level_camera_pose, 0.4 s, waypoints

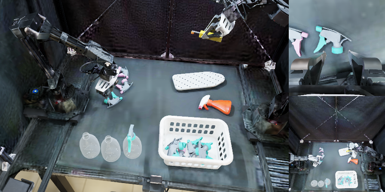R 224 492 748, -62 74 28, -42 0 -91, 19. L -174 826 749, -14 99 9, -41 2 -91, 43. Camera 900, 0 75 66, 100 0 0
R556623437438574528458500409019 L456706437486599509459502409043

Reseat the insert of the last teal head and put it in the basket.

R556623437438574528458500409000 L454709438480598508462500407044
